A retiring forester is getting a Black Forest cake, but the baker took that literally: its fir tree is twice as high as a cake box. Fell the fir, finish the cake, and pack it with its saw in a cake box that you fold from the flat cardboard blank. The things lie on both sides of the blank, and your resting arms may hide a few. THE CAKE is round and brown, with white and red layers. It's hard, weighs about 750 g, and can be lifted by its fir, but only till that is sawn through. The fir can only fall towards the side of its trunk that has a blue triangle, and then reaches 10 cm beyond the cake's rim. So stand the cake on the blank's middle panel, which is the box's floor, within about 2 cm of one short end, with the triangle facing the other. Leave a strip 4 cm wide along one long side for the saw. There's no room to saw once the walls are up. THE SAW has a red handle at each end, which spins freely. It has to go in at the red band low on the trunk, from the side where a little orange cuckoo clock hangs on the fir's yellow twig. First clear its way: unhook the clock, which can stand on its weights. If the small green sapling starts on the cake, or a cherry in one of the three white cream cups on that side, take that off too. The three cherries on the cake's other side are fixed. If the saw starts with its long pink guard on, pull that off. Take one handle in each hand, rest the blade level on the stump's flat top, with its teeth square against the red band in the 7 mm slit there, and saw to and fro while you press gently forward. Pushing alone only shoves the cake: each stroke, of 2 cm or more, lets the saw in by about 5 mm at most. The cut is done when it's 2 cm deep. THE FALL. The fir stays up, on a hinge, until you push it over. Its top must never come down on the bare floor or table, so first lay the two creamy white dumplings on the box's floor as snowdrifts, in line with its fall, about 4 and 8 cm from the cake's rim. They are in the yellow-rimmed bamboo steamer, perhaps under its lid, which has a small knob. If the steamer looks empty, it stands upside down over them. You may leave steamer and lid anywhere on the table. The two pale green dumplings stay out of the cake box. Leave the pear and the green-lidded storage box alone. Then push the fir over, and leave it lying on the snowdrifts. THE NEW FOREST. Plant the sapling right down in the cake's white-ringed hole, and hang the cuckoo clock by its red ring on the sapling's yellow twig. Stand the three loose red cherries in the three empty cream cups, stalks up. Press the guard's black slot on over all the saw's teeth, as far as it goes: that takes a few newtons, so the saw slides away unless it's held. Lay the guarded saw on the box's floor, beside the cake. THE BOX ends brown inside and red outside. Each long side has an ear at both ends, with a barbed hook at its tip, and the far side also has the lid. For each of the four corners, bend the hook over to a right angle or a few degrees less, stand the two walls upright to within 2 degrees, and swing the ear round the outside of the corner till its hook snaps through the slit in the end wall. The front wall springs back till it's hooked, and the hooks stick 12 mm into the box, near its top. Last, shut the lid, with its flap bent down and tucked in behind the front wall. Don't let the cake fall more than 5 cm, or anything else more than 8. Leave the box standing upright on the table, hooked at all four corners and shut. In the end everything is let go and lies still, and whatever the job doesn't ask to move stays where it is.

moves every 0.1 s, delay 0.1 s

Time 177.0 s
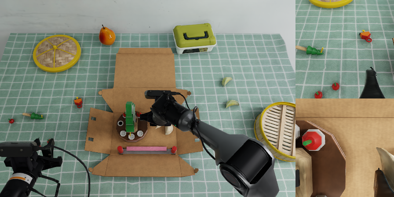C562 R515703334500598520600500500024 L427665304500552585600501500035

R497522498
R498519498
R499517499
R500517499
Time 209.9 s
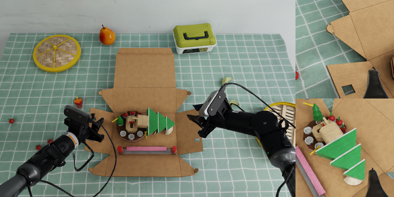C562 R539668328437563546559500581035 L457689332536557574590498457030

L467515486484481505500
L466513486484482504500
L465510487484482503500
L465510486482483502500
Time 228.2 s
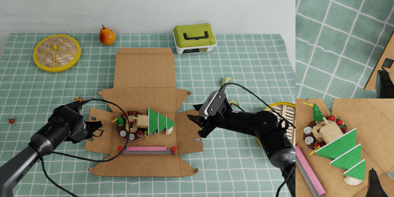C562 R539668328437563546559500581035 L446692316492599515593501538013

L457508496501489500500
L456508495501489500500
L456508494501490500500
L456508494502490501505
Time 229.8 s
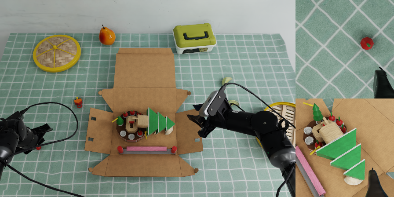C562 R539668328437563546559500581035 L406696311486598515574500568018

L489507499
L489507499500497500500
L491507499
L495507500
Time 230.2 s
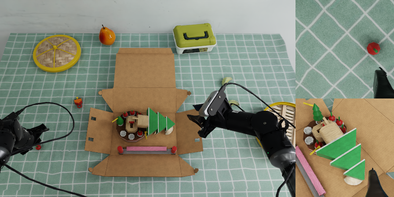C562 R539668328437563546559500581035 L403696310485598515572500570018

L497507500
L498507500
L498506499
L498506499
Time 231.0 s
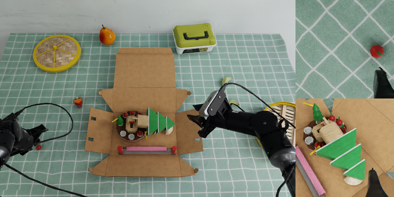C562 R539668328437563546559500581035 L402697310485598515571500570018

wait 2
L499507501
L498513502
L497519503
L496519504
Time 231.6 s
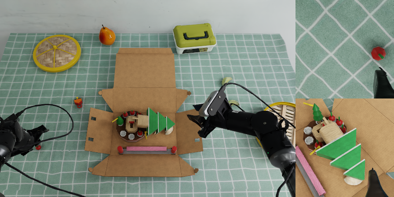C562 R539668328437563546559500581035 L402700310486598514571500570018

L496516504
L496513503
L497510502
L497509502
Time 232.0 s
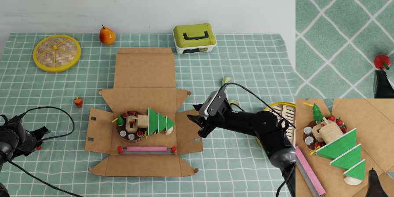C562 R539668328437563546559500581035 L401706312486598515571500570018

L497508502
L497508502
L497508501
L498506500
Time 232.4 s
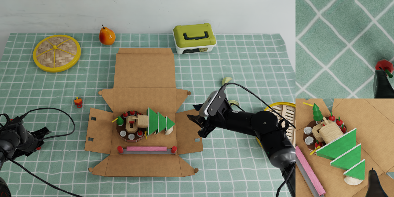C562 R539668328437563546559500581035 L400709312486598515571499571018

L498503500
hold
hold
hold
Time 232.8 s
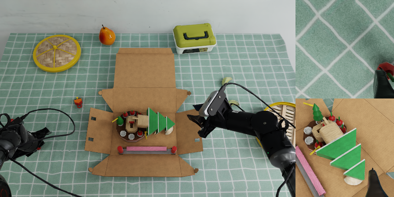C562 R539668328437563546559500581035 L400710312486598515571499571018

L499500500500500501495
L499500500500500501495
L500500500500501500493
L500500500500500500494
L500500500500500500495
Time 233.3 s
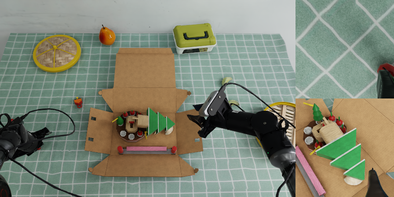C562 R539668328437563546559500581035 L400710312486598515571500570009

L500500499500500500495
L500500500500500500495
hold
hold
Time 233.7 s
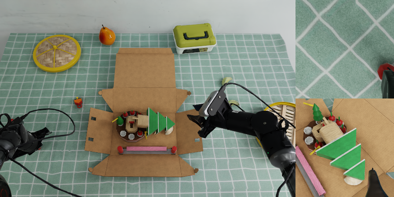C562 R539668328437563546559500581035 L400710312486598515571500570002

hold
L501494500500500500506
L501487500
L501477499
L501468500
L501469500
L501474500
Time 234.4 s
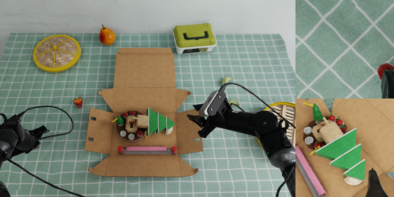C562 R539668328437563546559500581035 L399704312485598515571500570003

L502483500
L502490501
L502493501
L502494501
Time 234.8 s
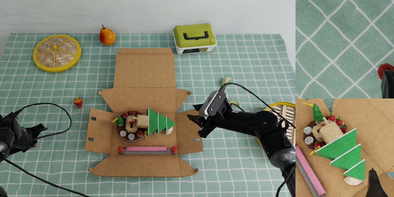C562 R539668328437563546559500581035 L400700312485598514571501570003

L502494501
L502494501
L501495501
L501497501
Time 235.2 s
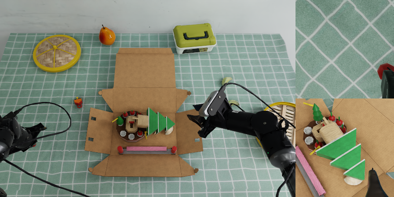C562 R539668328437563546559500581035 L400699312485598515571500570003

hold
hold
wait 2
L510498503499503499500
L520497506498506499500
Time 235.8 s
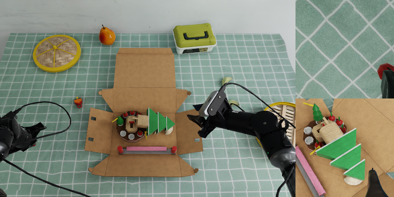C562 R539668328437563546559500581035 L400699312486598515571500570003

L532494508498509499500
L538493509497510498500
L540493509497510498500
L540493509497510499500
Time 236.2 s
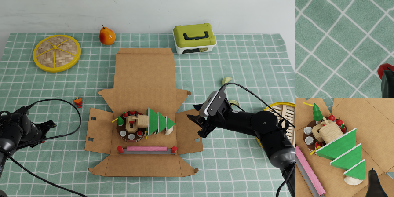C562 R539668328437563546559500581035 L410697315489598514578500562003

L542494509497510499500
L542495508497511499500
L530498505497508500500
L530500504497508501500
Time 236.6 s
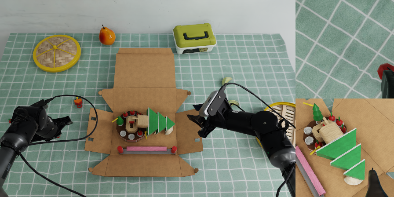C562 R539668328437563546559500581035 L424693319492599514586499551003

L534501505498509501500
L540500506498511501500
L528501505498508501500
L528502503499508502500
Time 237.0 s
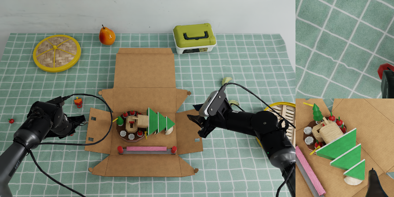C562 R539668328437563546559500581035 L436692320495599514591499542003

L533503502499509502500
L540504502500511501500
L529504502500508501500
L529505501500508501500
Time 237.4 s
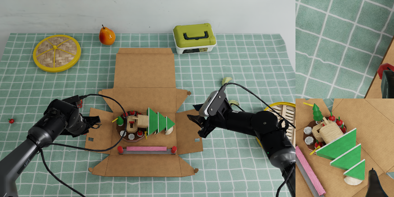C562 R539668328437563546559500581035 L448692321496599515595499532003

L533506500500509501500
L540507500500511501500
L530506500500508501500
L530507500501507501500
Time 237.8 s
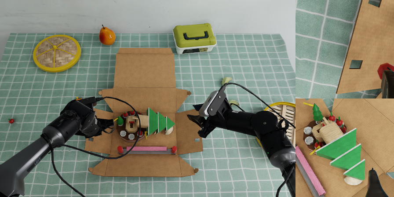C562 R539668328437563546559500581035 L459693320498599514598499521003

L534508500502508500500
L541509500502510500500
L532508501502508500500
L530507503502507500500
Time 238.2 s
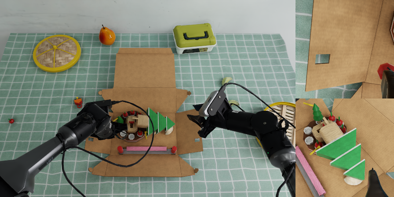C562 R539668328437563546559500581035 L470694319500599515599498512003

L527508504503506501500
L527508505503506501500
L524507504503505501500
L520506504502504501500
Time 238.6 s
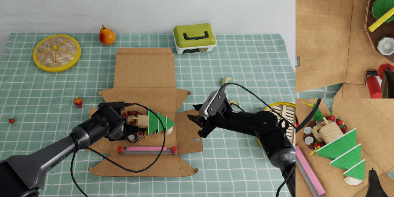C562 R539668328437563546559500581035 L479696318501599516600498505003

L515506504502503500500
L512506505502503501500
L510506505502502501500
L511505505503502501500
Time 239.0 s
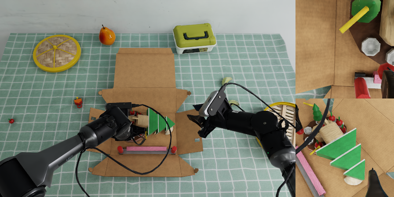C562 R539668328437563546559500581035 L484697319501599516600498502003

L511505505503502501500
L511505505503503501500
L510505505502502500500
L507504505
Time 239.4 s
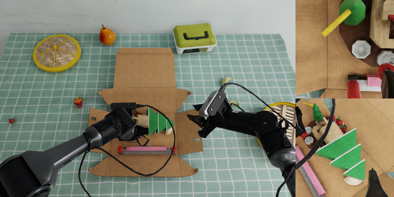C562 R539668328437563546559500581035 L486697319501598518600499500003

L504504504
L503504503
L503504503
L503504503
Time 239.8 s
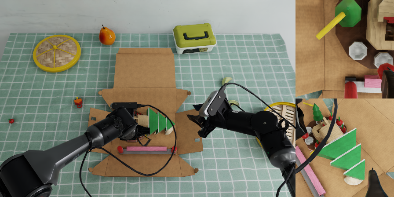C562 R539668328437563546559500581035 L487698320501598518600499499003

L502503502
L501502502
hold
hold
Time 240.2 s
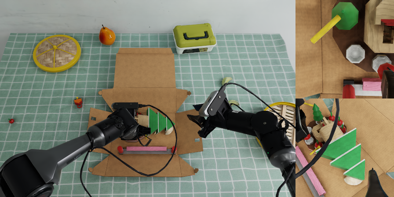C562 R539668328437563546559500581035 L488698320501598519600499499003

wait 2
L500503500
L499506500
L499505500
L498507500
L497509499
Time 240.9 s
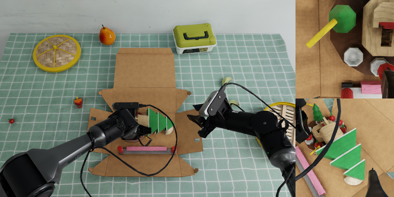C562 R539668328437563546559500581035 L488699321502598520600498499003

L497509499
L497507499
L497504499
L497503498
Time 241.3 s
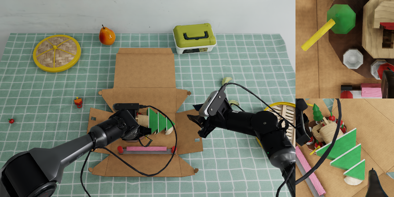C562 R539668328437563546559500581035 L489701321502598520600498498003

L496503498
L496503498
L497502499
hold
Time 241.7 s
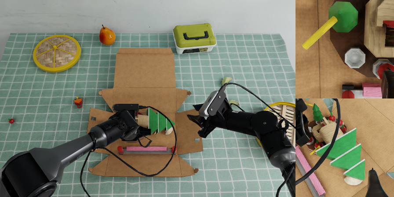C562 R539668328437563546559500581035 L488702320502598519600499499003

hold
L499500500500500501514
L500500500500500500507
hold
hold
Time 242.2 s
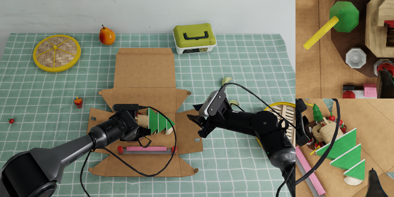C562 R539668328437563546559500581035 L488702321501598519600499498011

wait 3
L500493499
L500487499
L500477497
L500467495
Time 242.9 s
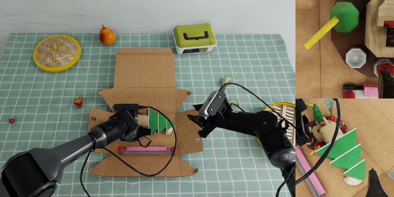C562 R539668328437563546559500581035 L488701321501598519600499499009

L500467494
L501472493
L502482494
L502489495
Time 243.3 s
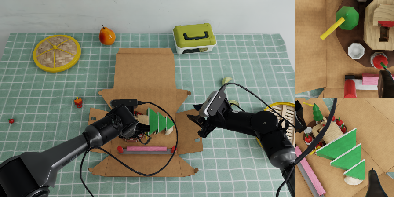C562 R539668328437563546559500581035 L487692320501598520600499500009

L502493496
L502493496
L503493496
L503494496
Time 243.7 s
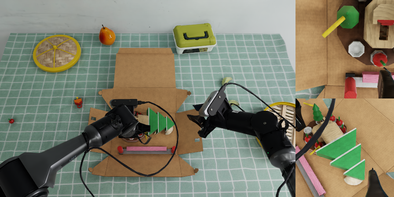C562 R539668328437563546559500581035 L487692320500598520600500500009

L502495497
L501497499
hold
hold
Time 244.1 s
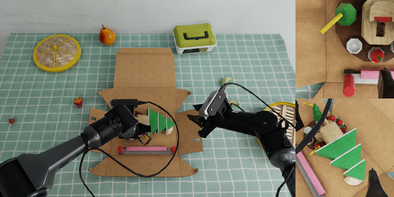C562 R539668328437563546559500581035 L488690319501598520600499499009

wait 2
L490500502500498500500
L480501505500496500500
L468502506499494501500
L458505508499492501500
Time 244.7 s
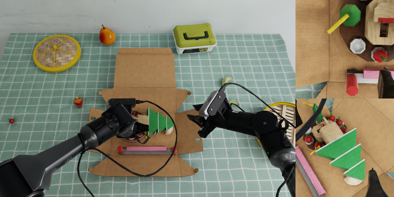C562 R539668328437563546559500581035 L485689320501598520600499501009

L458505508499492501500
L458505508499492501500
L458505509500492500500
L457505510500492500500
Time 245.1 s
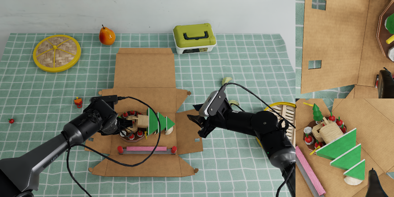C562 R539668328437563546559500581035 L471690322498598518600501510009

L470504507500494500500
L470504507501494500500
L466504508501493500500
L459505509500492500500
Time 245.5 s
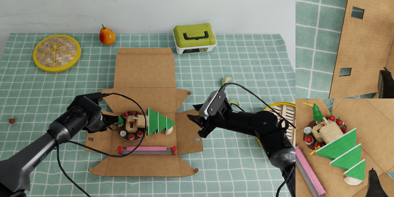C562 R539668328437563546559500581035 L460690324496598517598501518009

L469505507500495500500
L469505506501495500500
L465505507501493500500
L459505508501492500500
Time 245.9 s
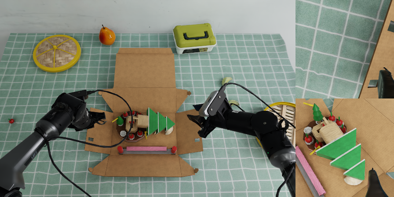C562 R539668328437563546559500581035 L448691326494599516597502525009

L469504506501494500500
L469505506501494500505
L465505507501493500505
L458506508501492500500
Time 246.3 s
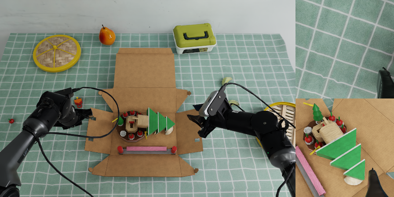C562 R539668328437563546559500581035 L437691328493598516595502532012

L469506506500494501500
L469506505500494501500
L465508506500493500500
L457508508500492500500
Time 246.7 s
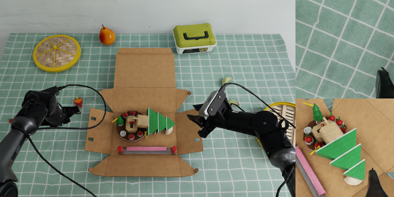C562 R539668328437563546559500581035 L426692330491598516592502539014

L468506508501494500500
L468505509501494500500
L464506509501493500500
L457507509501492501500
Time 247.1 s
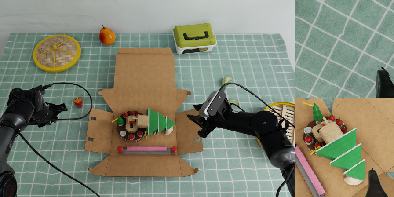C562 R539668328437563546559500581035 L415692331490598515589502546014

L468506507501494501500
L468506507501494500500
L463506508502493500500
L456507509502492500500
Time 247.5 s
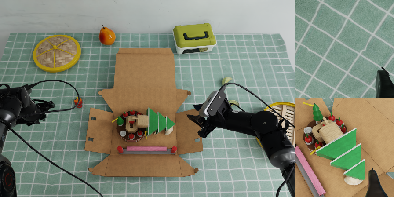C562 R539668328437563546559500581035 L404693333489598514585502553014

L467506507501494501500
L467506507501494501505
L462506507501493500505
L455507507502492500500
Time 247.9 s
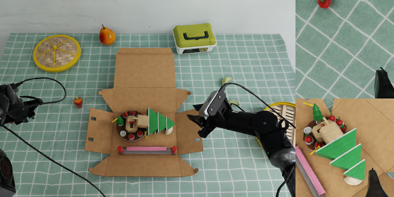C562 R539668328437563546559500581035 L393694335488598514581502559017

L467507505501495500500
L471507504501495500500
L472506505501495500500
L472506505501495500500
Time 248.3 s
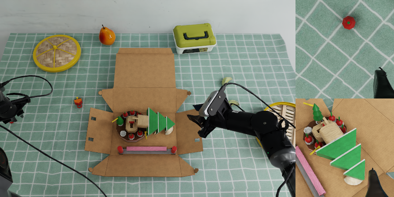C562 R539668328437563546559500581035 L382695336487598514577501564018

L474506503501495500500
L479506502501496500500
L484506501500497500500
L487506501
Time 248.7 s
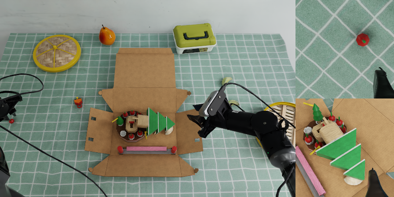C562 R539668328437563546559500581035 L375696338486598515574500567018

L488506501500497500500
L488506501
L487506500
L487505500500497500500
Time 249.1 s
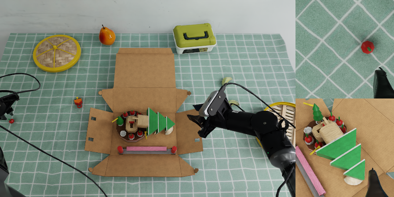C562 R539668328437563546559500581035 L372696338485598515573500568018

L489505500
L493505500
L495506499
L496506498
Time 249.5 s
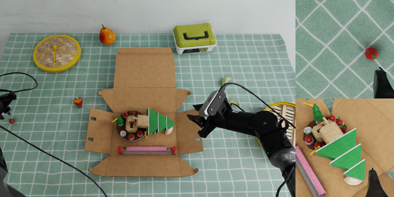C562 R539668328437563546559500581035 L370696339485598515572500569018

L497505498
L497505499
L497505499
L497504499
L498502499
hold
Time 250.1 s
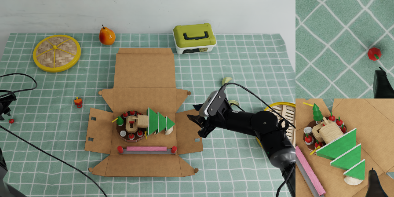C562 R539668328437563546559500581035 L369698338485598514571501570018

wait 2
L499507500
L498514500
L497520500
L497522500500500499500
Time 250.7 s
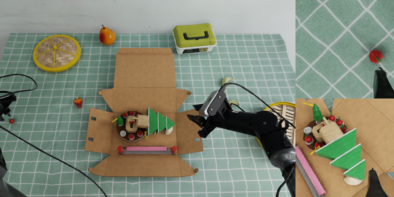C562 R539668328437563546559500581035 L369700339485598515571500570018

L497519501
L498516501
L499513500
L500511500
